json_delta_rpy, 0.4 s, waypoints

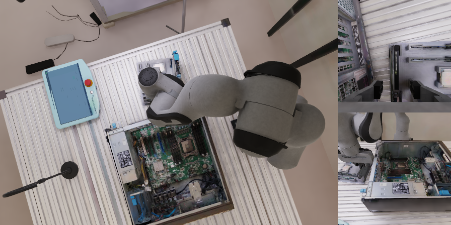R 468 -84 92, -8 6 -99, 29 -95 -8, 46. Camera 390 69 1169, 1 -8 -100, -99 -17 0

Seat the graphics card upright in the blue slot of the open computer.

{"arm": {"position": {"x": 3.0, "y": 1.2, "z": -18.8}, "rotation": {"roll": -0.3, "pitch": -0.3, "yaw": 0.3}}}
